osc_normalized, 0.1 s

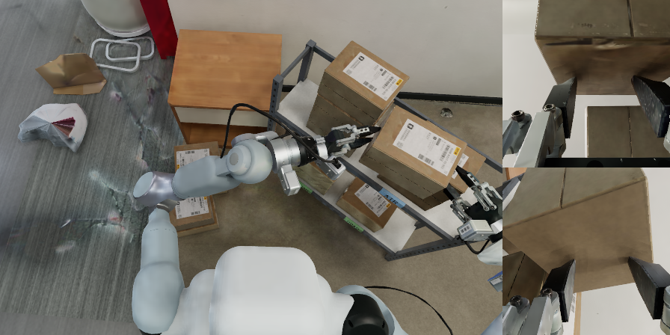R 304 -415 805, 88 45 -15, 25 -17 95, 47. L 395 -252 805, 28 -96 -5, -7 3 -100, 47. Camera 46 26 1519, 34 0 -94, 3 -100 1

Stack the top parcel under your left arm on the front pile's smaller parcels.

[0.028, -0.143, -0.003, -0.003, 0.004, -0.070, 0.07, 0.046, -0.155, -0.004, 0.002, -0.008, 0.012, 0.09]
